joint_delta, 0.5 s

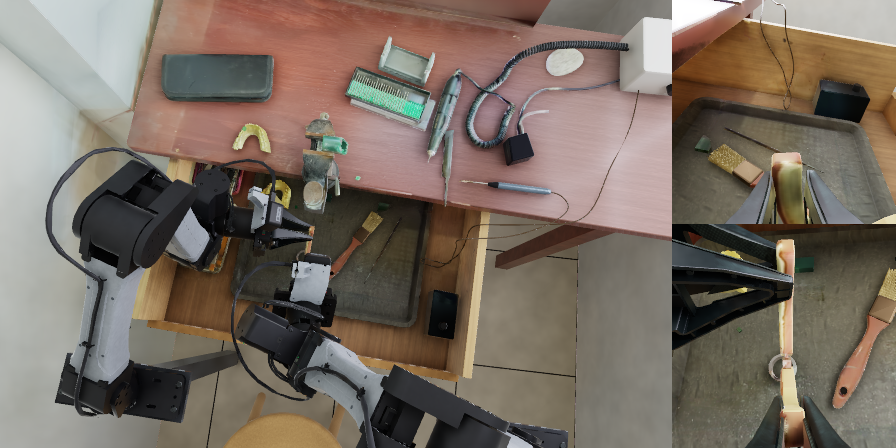R joints 72 122 59 -2 40 63, 228 47 -33, 71 11 -70, 4 -99 -12, 9. L joints -15 143 43 71 70 17, 308 61 -37, 4 -99 -17, -98 -7 18, 17. Camera 146 -20 871, 20 3 -98, 15 -99 0

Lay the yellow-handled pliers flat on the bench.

R502528508525503498491 L506524502515497514483
